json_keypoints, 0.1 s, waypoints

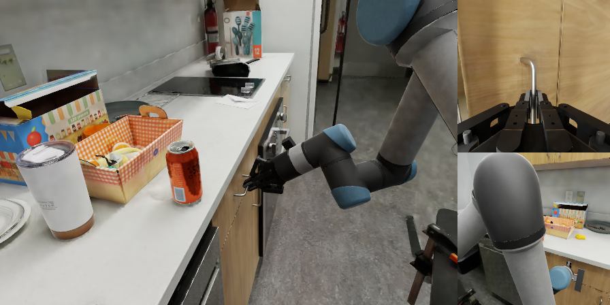R 653 -122 -108, 77 24 -59, -56 -17 -81, 7. Camera 291 492 381, 51 -72 -47, -83 -55 -5
{"arm": {"points": [560.0, -151.0, -37.2, 660.5, -120.0, -96.6, 645.2, -124.7, -118.6]}}

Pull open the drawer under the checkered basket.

{"arm": {"points": [550.4, -154.1, -36.1, 648.1, -123.8, -99.6, 636.7, -127.4, -115.7]}}
